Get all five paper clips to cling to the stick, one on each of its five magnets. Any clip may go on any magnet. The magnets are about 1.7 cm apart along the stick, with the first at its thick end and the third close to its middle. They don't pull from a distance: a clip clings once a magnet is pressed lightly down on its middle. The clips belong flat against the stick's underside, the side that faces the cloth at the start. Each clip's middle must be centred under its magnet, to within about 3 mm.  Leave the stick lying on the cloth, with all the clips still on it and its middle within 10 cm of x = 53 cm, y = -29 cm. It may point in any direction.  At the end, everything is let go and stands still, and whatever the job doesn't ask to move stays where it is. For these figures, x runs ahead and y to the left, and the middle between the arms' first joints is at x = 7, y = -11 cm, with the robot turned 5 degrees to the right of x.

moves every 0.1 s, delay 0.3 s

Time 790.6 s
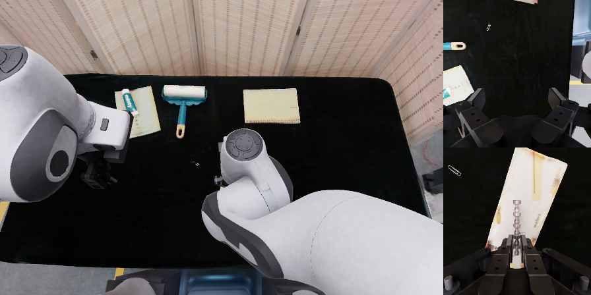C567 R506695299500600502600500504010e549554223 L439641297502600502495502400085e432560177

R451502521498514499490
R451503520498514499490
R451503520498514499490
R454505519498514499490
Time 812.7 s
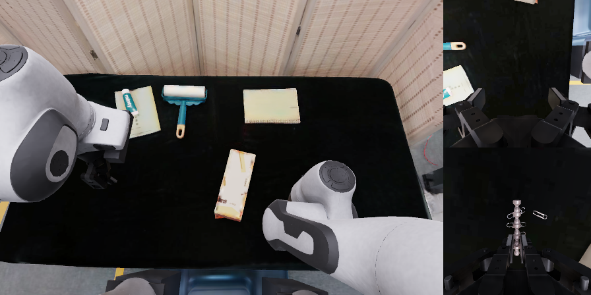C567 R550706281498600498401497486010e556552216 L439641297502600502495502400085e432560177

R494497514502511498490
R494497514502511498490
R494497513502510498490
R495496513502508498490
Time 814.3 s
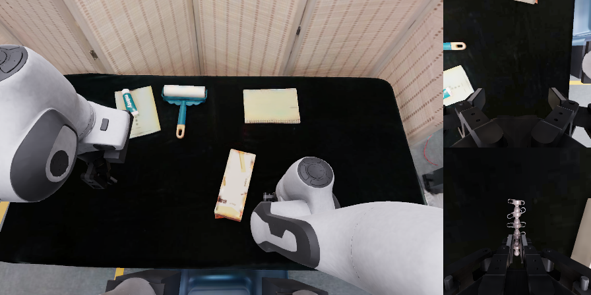C567 R544708286499600499401499511010e554553222 L439641297502600502495502400085e432560177

R501497499
R501497499
R501497499
R501497499
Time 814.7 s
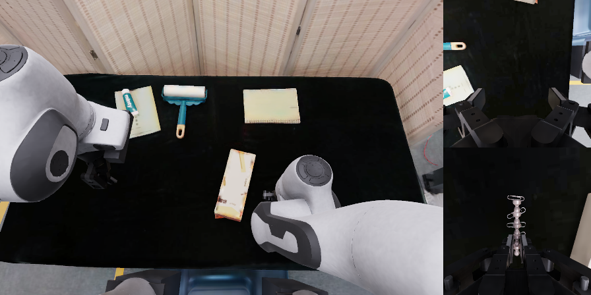C567 R544708286500600500401500512010e554553222 L439641297502600502495502400085e432560177

R501497499
R501497499
R501497498
R501498498
R501499498
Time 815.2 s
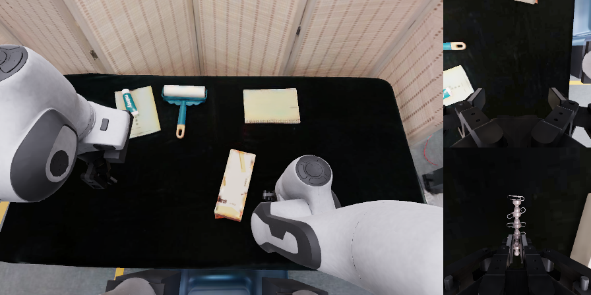C567 R544708287500600500401500511010e554553222 L439641297502600502495502400085e432560177

R501500498
R500501497
R500501497
R500501498
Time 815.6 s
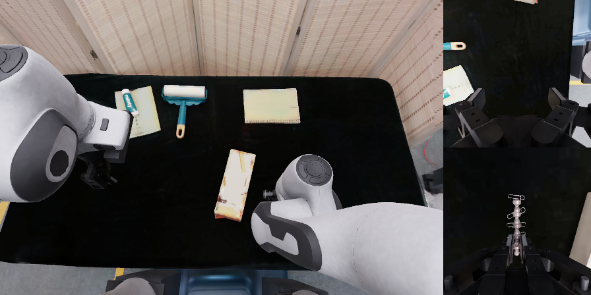C567 R544707287500600500401500511010e554553221 L439641297502600502495502400085e432560177

hold
hold
hold
hold
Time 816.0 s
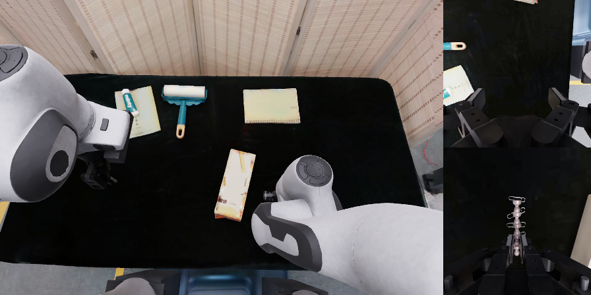C567 R544707286500600500401500511010e554553221 L439641297502600502495502400085e432560177

R499506502
R499512503
R499516503
R499520503
R498520503
R497522502498500503490
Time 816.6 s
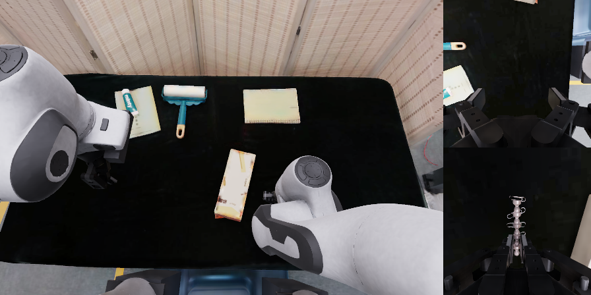C567 R545707286502600501401502511010e554553221 L439641297502600502495502400085e432560177

R497523502498500503490
R497521503498500503490
R498521503499501503490
R499520503499501503490
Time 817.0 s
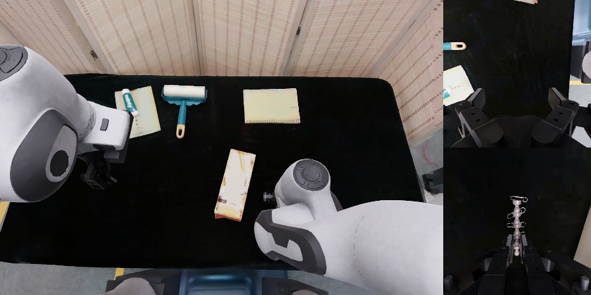C567 R545709286502600501401502511010e555553224 L439641297502600502495502400085e432560177

R500520503
R500521502498501502490
R500519502498501502490
R498517503498501502490
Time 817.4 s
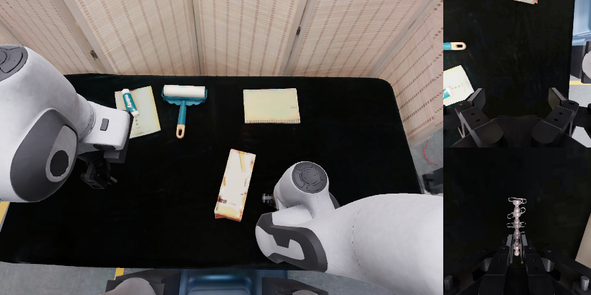C567 R544711286502600502401502510010e555554227 L439641297502600502495502400085e432560177

R496515504
R495513504
R495513505
R495513505
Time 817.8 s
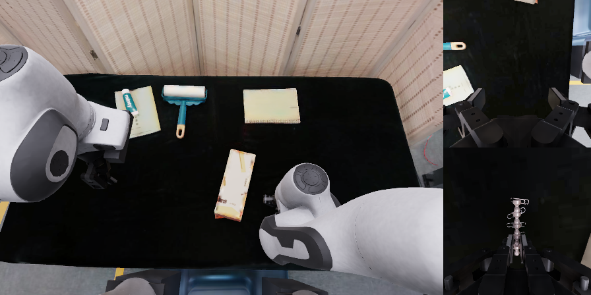C567 R546713285502600501401502511010e556555229 L439641297502600502495502400085e432560177

R496513504
R497512501
R498511499
R499507497
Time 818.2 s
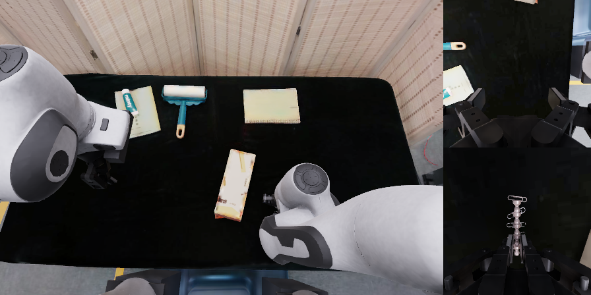C567 R545713286501600502401501511010e557555231 L439641297502600502495502400085e432560177

R500503498
R500501497
R500501497
R500501496
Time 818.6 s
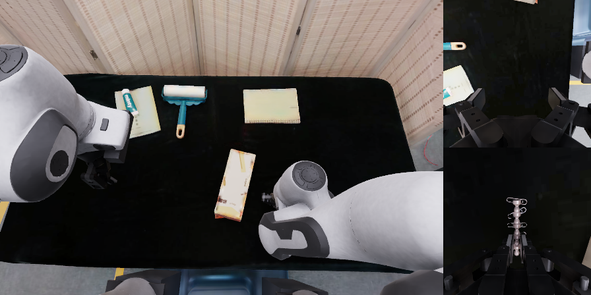C567 R544716287500600501401500512010e557557234 L439641297502600502495502400085e432560177

R500501496
R500501496
R500501496
R500501496
R500501496
R500501496
R500489497
R500477497
R502468508
R506460519
R511461532
R514465539
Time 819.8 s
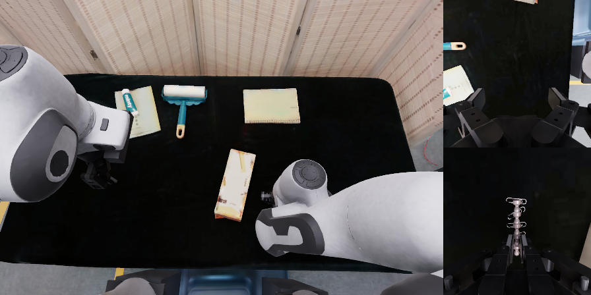C567 R543715288499600499401499513010e556556233 L439641297502600502495502400085e432560177

R513474531
R513482531
R512489533
R511493529
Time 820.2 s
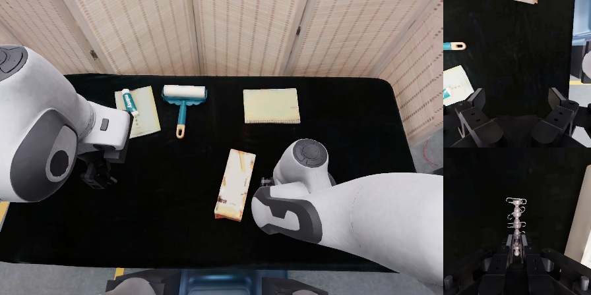C567 R544707300499600501401499513010e556555230 L439641297502600502495502400085e432560177

R510499534
R510502538
R509502533
R508504535
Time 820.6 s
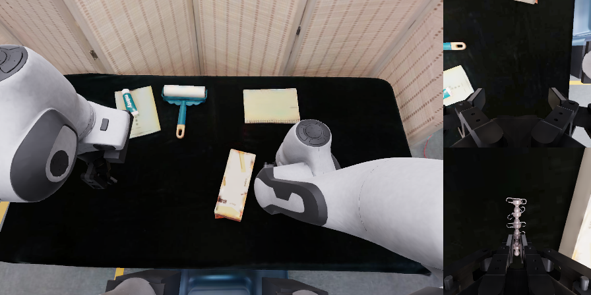C567 R546704310500600502401500512010e557556234 L439641297502600502495502400085e432560177

R508504534
R506502526
R505502522
R504501518
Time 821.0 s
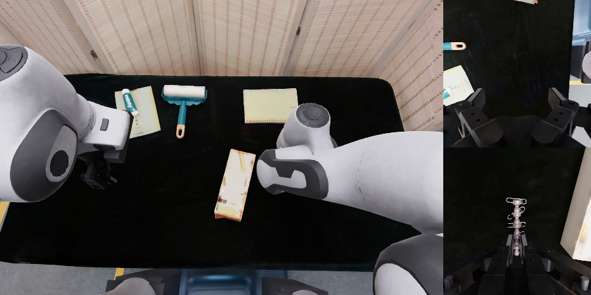C567 R547707321500600501401500511010e559560242 L439641297502600502495502400085e432560177

R504503511e496505509
R503505506e494504507
R501502501
R497501500
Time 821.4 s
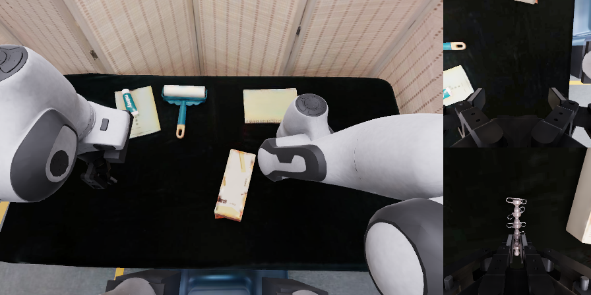C567 R549710327500600501401499512010e560564249 L439641297502600502495502400085e432560177

R496499501
R497498502
R498498502
R498499502e492499499
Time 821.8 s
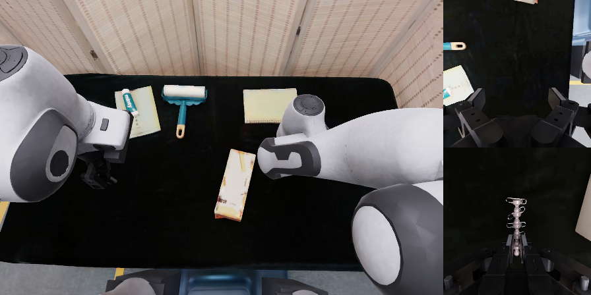C567 R549714327501600499401501511010e559566252 L439641297502600502495502400085e432560177

R497498502e490499499
R496499501
R496499500
R496499500
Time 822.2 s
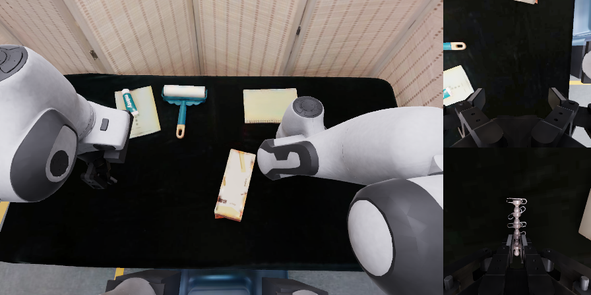C567 R550716328502600500401502512010e559566254 L439641297502600502495502400085e432560177

R496499500
R496499499
R496499499
R496499499
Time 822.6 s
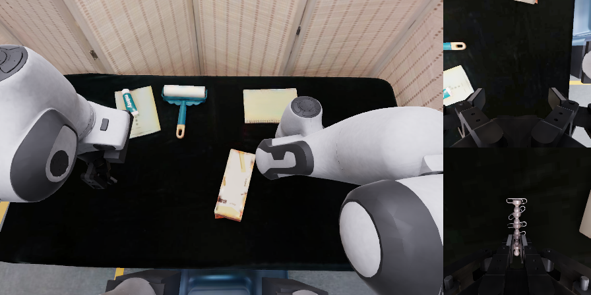C567 R550716328502600500401502512010e557567254 L439641297502600502495502400085e432560177

R496499499
R496499499
R496499499
R496499499
R496499499
R496499499
R497499498
R497499498
R498499498
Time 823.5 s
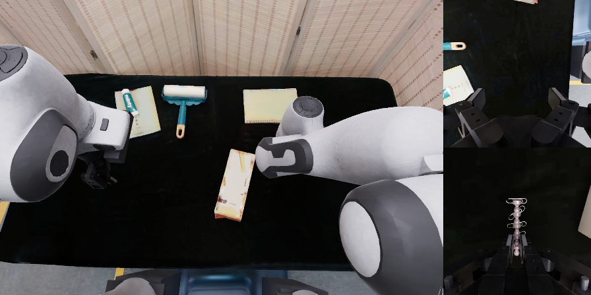C567 R549716328501600500401501512010e557567254 L439641297502600502495502400085e432560177

R499499498
R499499498
R499499498
R499499498
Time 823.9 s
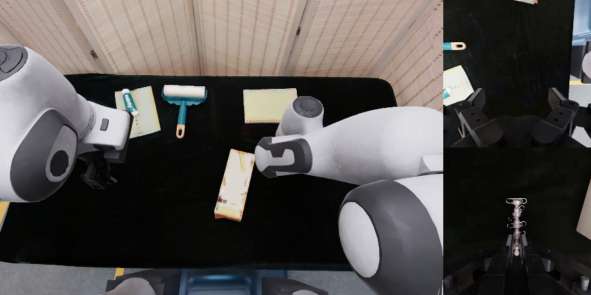C567 R549716328500600500401500511010e557567254 L439641297502600502495502400085e432560177

R501499499
R502499500
R502499500500500500528
R502499500500500500528
R502499500500500500528
R503498501500500500516
R503496503
R503495504
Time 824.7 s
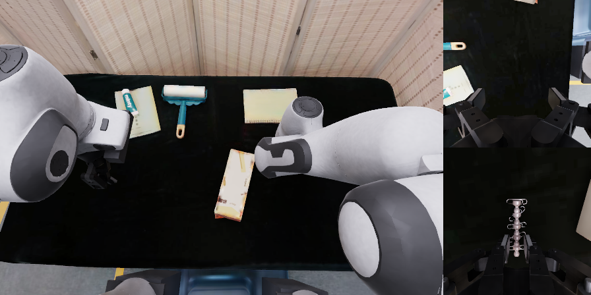C567 R549716327500600499401500511034e557567254 L439641297502600502495502400085e432560177

R503495504
R503495504
R503496503
R503496502
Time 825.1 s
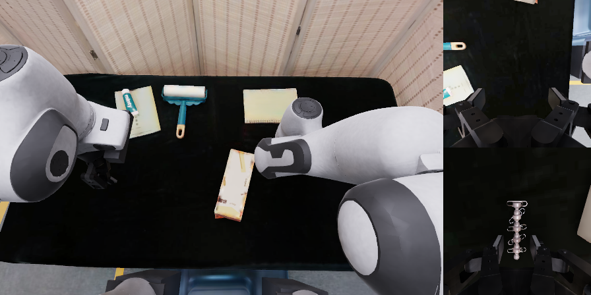C567 R549717328500600499401500511037e557567254 L439641297502600502495502400085e432560177

R502497501
R501497500
R500489499
R499480498
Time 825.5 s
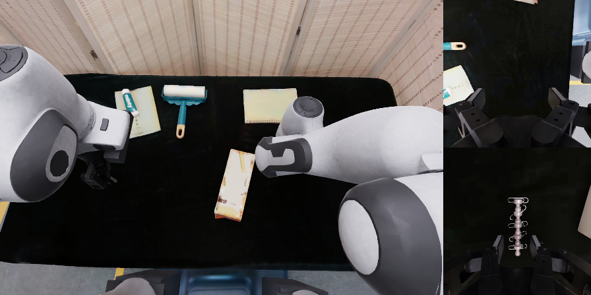C567 R550716329500600500401500511037e557567254 L439641297502600502495502400085e432560177

R499461497
R499444496
R499435495
R500434494
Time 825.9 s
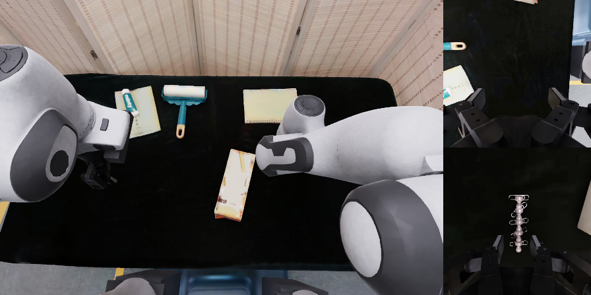C567 R550713329500600501401500511037e557565251 L439641297502600502495502400085e432560177

R500453493
R500475492
R500493491
R499504490
